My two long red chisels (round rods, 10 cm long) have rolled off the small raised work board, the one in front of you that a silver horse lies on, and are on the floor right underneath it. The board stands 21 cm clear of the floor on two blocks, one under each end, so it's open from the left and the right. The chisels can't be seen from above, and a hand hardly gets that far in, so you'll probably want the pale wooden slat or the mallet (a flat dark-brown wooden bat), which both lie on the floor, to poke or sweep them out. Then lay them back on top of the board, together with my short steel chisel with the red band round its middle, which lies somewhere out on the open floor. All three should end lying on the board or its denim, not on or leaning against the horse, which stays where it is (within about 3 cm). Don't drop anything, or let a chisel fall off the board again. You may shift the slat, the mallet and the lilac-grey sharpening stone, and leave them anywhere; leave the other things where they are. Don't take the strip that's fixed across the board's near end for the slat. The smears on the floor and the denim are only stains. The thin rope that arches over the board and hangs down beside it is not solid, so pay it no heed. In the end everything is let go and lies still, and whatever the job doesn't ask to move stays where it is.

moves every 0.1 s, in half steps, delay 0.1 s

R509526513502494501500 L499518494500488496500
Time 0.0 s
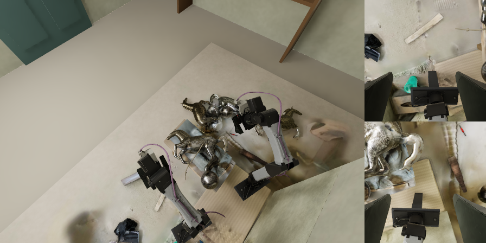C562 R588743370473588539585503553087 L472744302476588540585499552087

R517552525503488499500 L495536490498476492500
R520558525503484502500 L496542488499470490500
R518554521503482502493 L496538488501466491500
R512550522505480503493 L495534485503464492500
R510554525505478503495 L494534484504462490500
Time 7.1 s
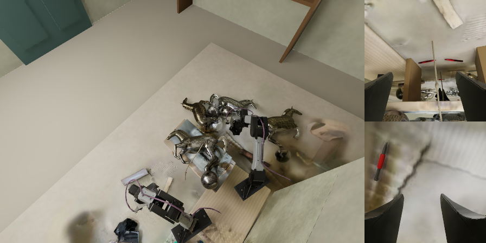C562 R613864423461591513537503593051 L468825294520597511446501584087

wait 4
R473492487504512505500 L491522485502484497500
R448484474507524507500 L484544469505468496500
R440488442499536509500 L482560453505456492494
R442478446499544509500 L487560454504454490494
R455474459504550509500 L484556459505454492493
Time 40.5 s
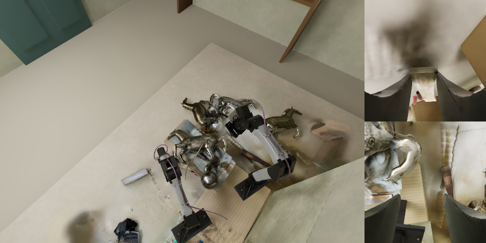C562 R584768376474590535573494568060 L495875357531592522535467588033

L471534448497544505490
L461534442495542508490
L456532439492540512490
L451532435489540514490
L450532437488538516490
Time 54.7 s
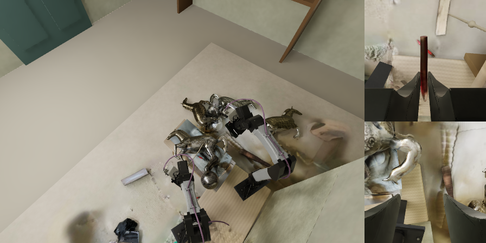C562 R584768376474590535573494568060 L504805306475595517553498585010

L547406601518484497490
L552440600517486496490
L552462590514488497490
L548476581511490498490
L531480555508492498490
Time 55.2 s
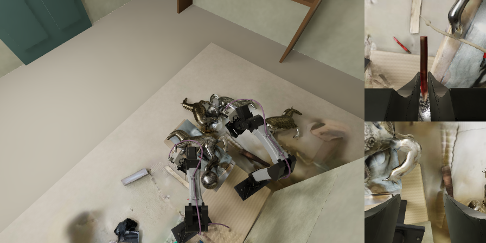C562 R584768376474590535573494568060 L513793322475594522548492588010

L533480557510492499490
L536482566511494498490
L546484580513496499490
L536486563511496498490
L529508552510496499490
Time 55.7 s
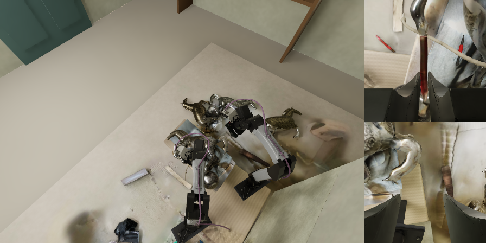C562 R584768376474590535573494568060 L523793334476594524546490588010

L524532544508496498490
L528552542
L520546525
L511556509
L505560503
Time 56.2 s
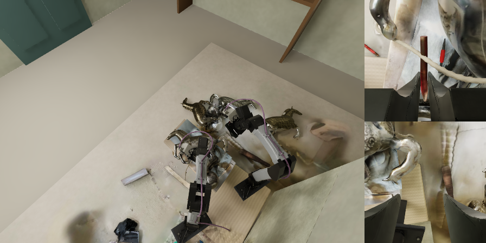C562 R584768376474590535573494568060 L528801343477593528545485588010

L504564500
L503556495
L502544497
L499534497
L499528497
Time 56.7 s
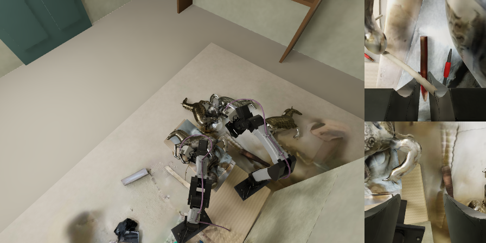C562 R584768376474590535573494568060 L529813343476593528545485588010

L498522496
L498514496
L498514496
L500504507502500501490
L501496517504500500490
L501496517
L501496517
L501496517
L501496517
L501496517
L501496517
L501496517
L501496517
L501496517
L501496517
L501496517
L501496517
L501496517
L505478525508510498490
L509458534515522495490
L504468527512528496490
L501480510506530494490
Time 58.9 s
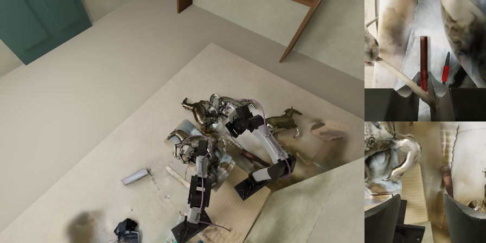C562 R584768376474590535573494568060 L530814345477593530548483586010

L502496501500524496490
L497510493498516496490
L496506495498510496514
L496504495498506496511
L497498498499504497509
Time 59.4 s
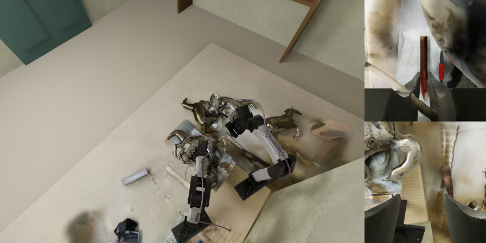C562 R584768376474590535573494568060 L531814346482592534556481581015

L494494494
L493458496500502500500
L493422500503502499500
L483382496506504499500
L476344504517504496500
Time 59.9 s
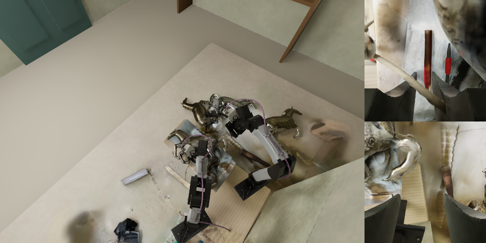C562 R584768376474590535573494568060 L531812342481594528556487582020

L462366485515496495500
L453408465510488492500
L452448445498482492500
L466472452496486491500
L467486448496484491506
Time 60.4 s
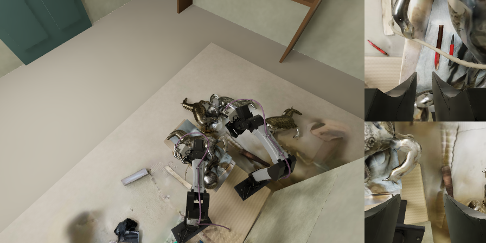C562 R584768376474590535573494568060 L523794336480594529551485585020

L460492441496480491506
L451492428495474490500
L464488449498480492500
L467490451499480490505
L464496441496478491505
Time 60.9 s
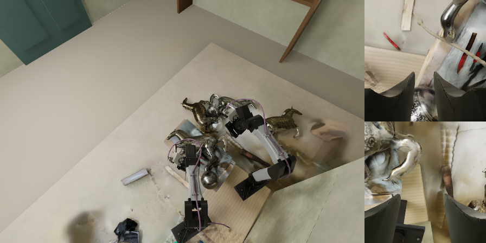C562 R584768376474590535573494568060 L515795326479595521540488591025

L454500428495474490500
L469496449498482492500
L475504451498480492505
L476516442495476490505
L472522432495470490500
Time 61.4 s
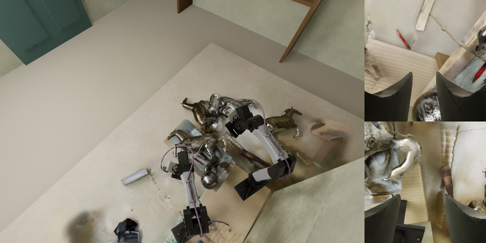C562 R584768376474590535573494568060 L506798314479597513525493597033

L481536440499472490500
L491548447504474490500
L495552456506476490500
L509554460505478489507
L518558469505482489506
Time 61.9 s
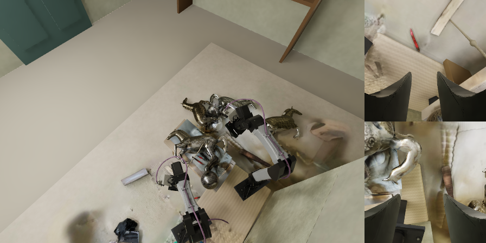C562 R584768376474590535573494568060 L502809302480598506508495600036

L527564470504482486500
L524546477503486488500
L527548480502486489500
L531558482502484489500
L539572473499484487500
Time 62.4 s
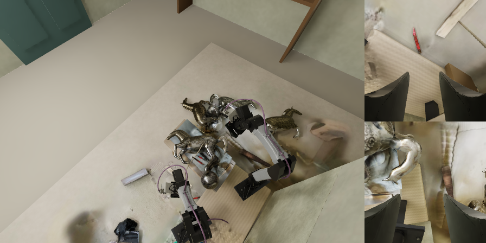C562 R584768376474590535573494568060 L505821297483598506499493600041

L537556476497488486500
L537554479499488487505
L537558483500486488505
L543570473496486488500
L537554476494486487500
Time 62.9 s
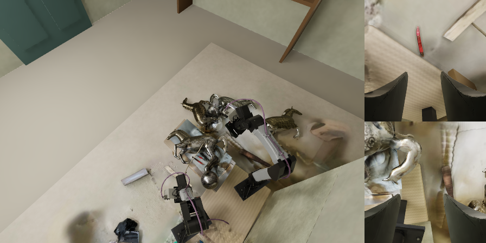C562 R584768376474590535573494568060 L510836292486599505491494599045

L533554486496490491500
L530562498500492496500
L532570494498496496500
L524552485493494496500
L518542490495494497500
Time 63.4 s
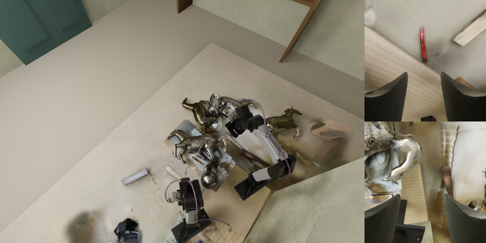C562 R584768376474590535573494568060 L516850291488599503488495599045

L515538502
L514538504
L510530506
L509524515
L507518519506498499500
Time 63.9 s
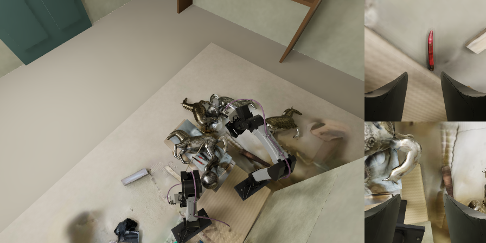C562 R584768376474590535573494568060 L518858289488599500486498599045

L505516518
L505516515
L506516513
L506516516
L505512515
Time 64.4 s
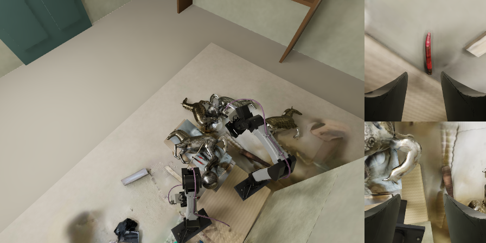C562 R584768376474590535573494568060 L519861290488599502486497599045

L503506514
L501502513
L501500513
L501500513
L501500513
L503500514
L501500513
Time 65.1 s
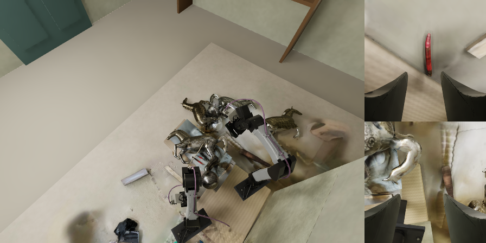C562 R584768376474590535573494568060 L520863290488599501486497599045

L502500511
L502500508
L502500508
L502500508
L502500508
L501500506
hold
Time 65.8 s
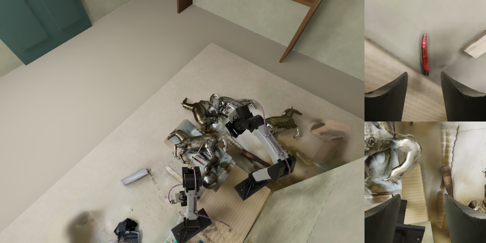C562 R584768376474590535573494568060 L520863292488599502486496599045

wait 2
L512524500500498500494
L519548500500496500494
L517558496
L508550491497494501500
L502544497
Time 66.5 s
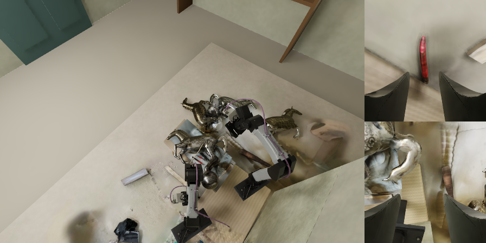C562 R584768376474590535573494568060 L522869293488599503486495599040

L499544497
L496536488
L492526483
L492516479496500500500
L495514471492502497500
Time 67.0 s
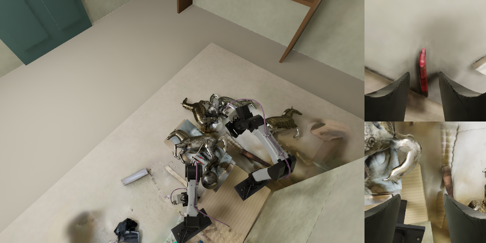C562 R584768376474590535573494568060 L522876293488599506484493598039

L493512474491500499460
L495510475491502499460
L492508490494502501481
L492508490494502501489
L493508493496502502489
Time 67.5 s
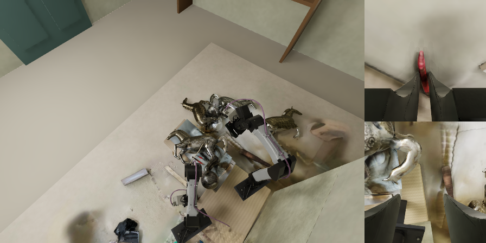C562 R584768376474590535573494568060 L523877291490599504484495599011

L493508493496502502489
L483460501
L476412508498502506490
L466370516504504505490
L464356515506506502490
L455362519507516504490
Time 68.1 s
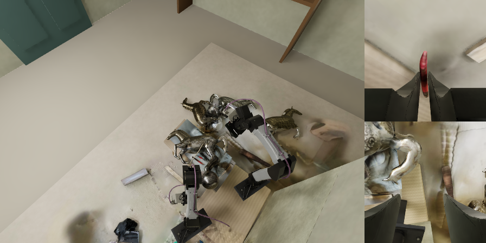C562 R584768376474590535573494568060 L519862292489599500482498598010

L452364526509526508490
L452368531510536511490
L446366544512538515490
L442364550513540518490
L439364547511540519490
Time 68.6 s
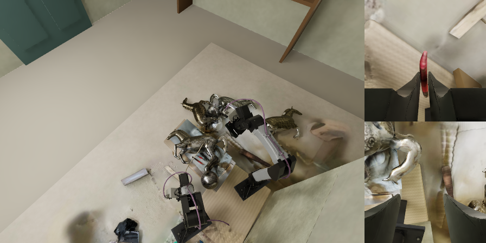C562 R584768376474590535573494568060 L513837293487599500493499600010

L441362540510540518490
L440360535507540519490
L443356537507540519490
L447354538508542521490
L471372557504546519490
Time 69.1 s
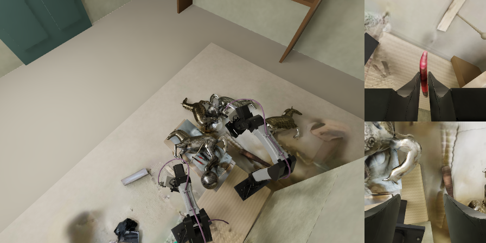C562 R584768376474590535573494568060 L504806300480598506518497598010

L492390571498550518490
L511426579496540514490
L524454577498530511490
L528466570499520509490
L518472550501512506490
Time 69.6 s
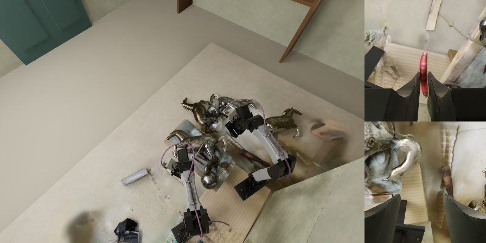C562 R584768376474590535573494568060 L506789314476596512542500591010

L523480553503508507490
L529486559503508507490
L542490572503510507490
L527492551501506506490
L527494551501506506490
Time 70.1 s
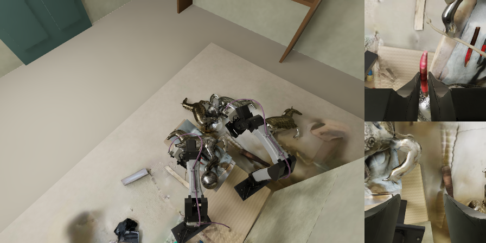C562 R584768376474590535573494568060 L514787326475596514551500586010

L530492557503508507490
L541494574504512505490
L529496552502508504490
L520520536502504504490
L516544527501502506490
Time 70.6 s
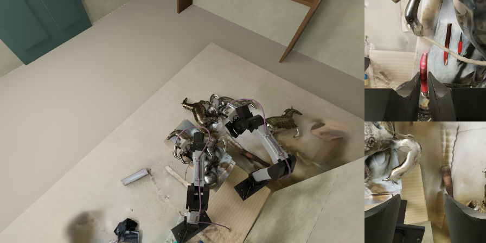C562 R584768376474590535573494568060 L522789337475596516557501582010

L521564530501504506490
L516562512497504505490
L506572494492502505490
L499576487495500504490
L496582483495498504490
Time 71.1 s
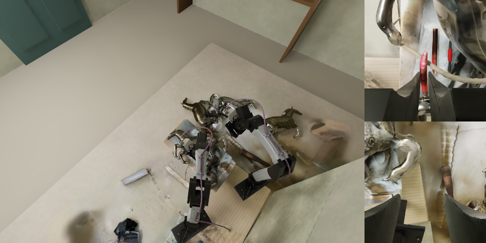C562 R584768376474590535573494568060 L526800343475595519559499581010

L497566479494498506490
L497550482495498504490
L497542486
L495542485
L495542482495500504490
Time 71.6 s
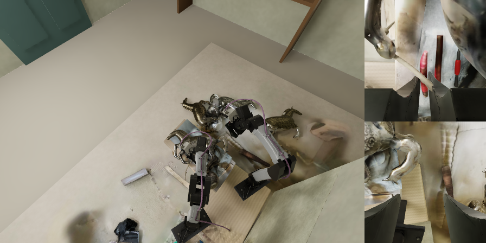C562 R584768376474590535573494568060 L526811341475595519558499581010

L496536483495500504490
L495530485495500504490
L496526483495500504490
L497514493498500503490
L497502505501500503490
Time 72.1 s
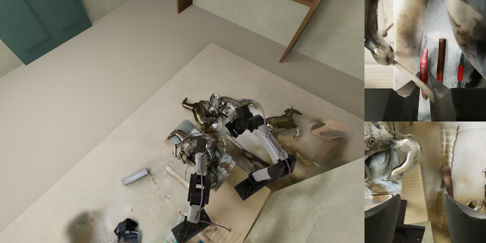C562 R584768376474590535573494568060 L526813341475595520558499581010

L497502505
L497502505
L498502503
L498502503
L498502503
L498502503
L498502503
L498502503
L498502503
L498502503
L498502503
L498502503
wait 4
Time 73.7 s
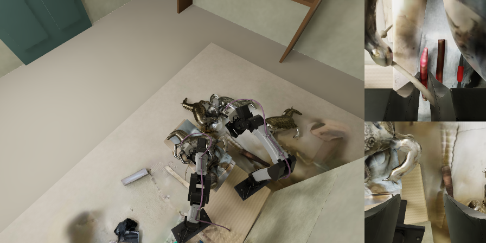C562 R584768376474590535573494568060 L526814341474595520558499581010

hold
L496512495497500501490
L496526488493500503490
L496526488493500503514
L496522488494500501509
L496506488497502501507
L498498496500502496500
L499498494
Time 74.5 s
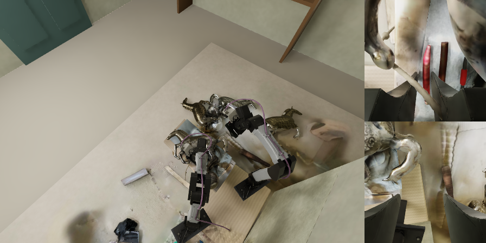C562 R584768376474590535573494568060 L526815341472594518558501581018

L500498496
L501464498503502495500
L501428503506502494500
L495388497506504494500
L490358494509504494500
L475344477514504493508
L462348459515502491508
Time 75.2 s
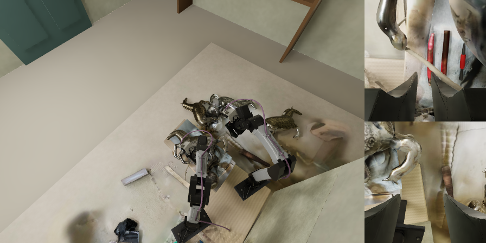C562 R584768376474590535573494568060 L525803339472595516559504581020

L452388438510502492521
L454426430504504493517
L461456427500504493510
L473480431493506493500
L479482439495506492517
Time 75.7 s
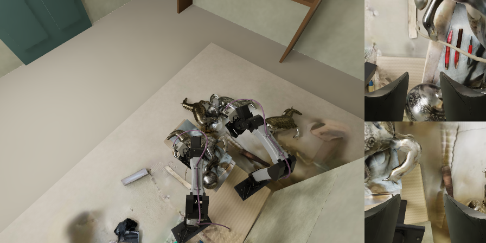C562 R584768376474590535573494568060 L515785331471593521557500582043

L482480446498506492517
L482476446498504492509
L486474451499504490500
L491480454499504490500
L495484459499504490500
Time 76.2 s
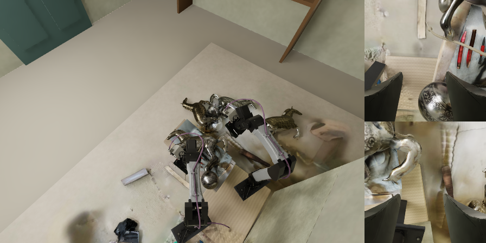C562 R584768376474590535573494568060 L510783326470593520558501582060

L498486458498504492500
L497486460498504492500
L497488460498504492500
L499488461499504490500
L502490463499504490500
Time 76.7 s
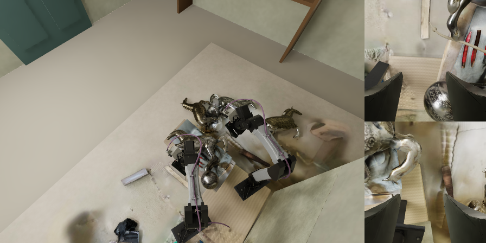C562 R584768376474590535573494568060 L507781323470593520558501582060

L506492468499504490500
L509494470499504490500
L509496470499504490500
L508496472499504490500
L508494472499502490500
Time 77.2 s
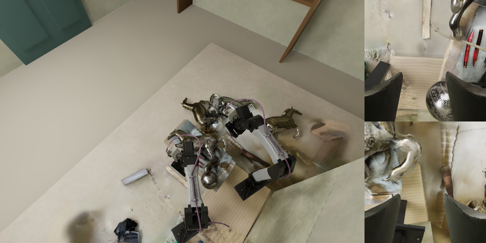C562 R584768376474590535573494568060 L507780322470593520558501581060

L509492475499502490500
L509492475499502490500
L509492475499502490500
L509492475501502491500
L509492475501502491500
L507494481500502493500
L506498483500502493500
L506500483500502493500
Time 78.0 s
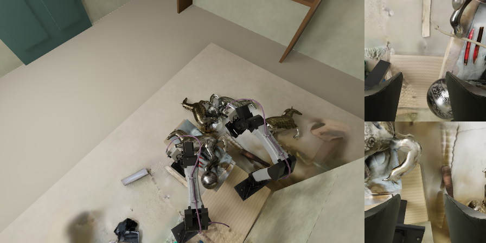C562 R584768376474590535573494568060 L507780321471594521558500581060

L506500483499502494500
L505500482499502494500
L505498484499502494500
L505498484499502494500
L505498484499502494500
L505498484499502494500
L505498484499502494500
L504498486
L504498490
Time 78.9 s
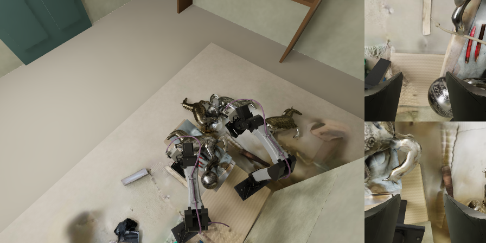C562 R584768376474590535573494568060 L507780320472594520558500581060

L502500494
hold
hold
hold
hold
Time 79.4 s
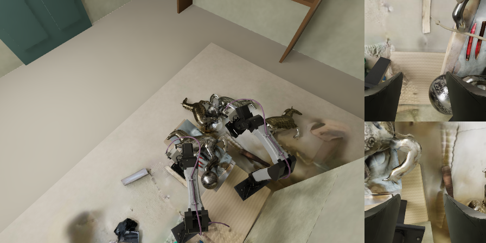C562 R584768376474590535573494568060 L508779319474594520559499581060

hold
hold
hold
hold
hold
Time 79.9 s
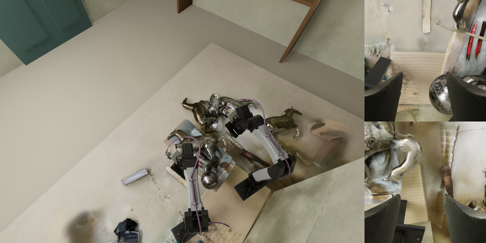C562 R584768376474590535573494568060 L508780319474594520559499581060

hold
hold
hold
hold
hold
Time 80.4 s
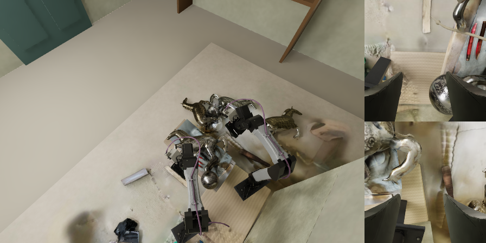C562 R584768376474590535573494568060 L508780319474594520559499581060

done
